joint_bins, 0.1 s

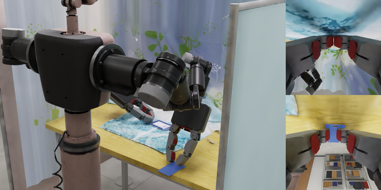R joints -47 105 -115 66 32 -136 -132, 241 -293 17, -53 1 -85, -6 -100 2, 27. L joints 7 98 -116 8 -36 64 -90, 535 37 19, 15 -85 -50, 98 18 -1, 3. Camera -843 -989 752, 74 59 -33, 62 -78 0

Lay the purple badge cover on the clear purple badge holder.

128 130 126 126 127 129 128 64 128 128 128 128 128 128 128 7
